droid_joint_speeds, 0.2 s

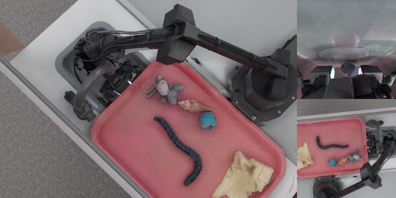R joints -55 61 -25 22 101 26, 241 -228 18, -10 79 -60, -99 -9 4, 38. Camera 346 -40 909, -14 -15 -98, -73 69 0

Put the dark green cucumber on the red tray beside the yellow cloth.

[0.04, -0.07, 0.25, 0.02, -0.19, -0.05, 0.15]
